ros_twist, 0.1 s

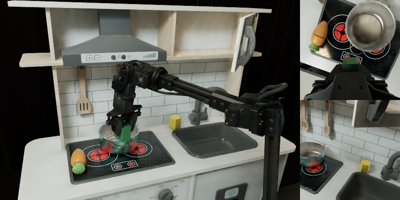R 321 170 111, 16 7 -98, 29 -96 -2, 26. Camera -210 351 410, 84 -40 -37, -42 -91 4

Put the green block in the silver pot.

twist: {linear: {x: 0.143, y: -0.045, z: -0.045}, angular: {x: -0.03, y: 0.00, z: -0.40}}
gripper: {position: 0.000}
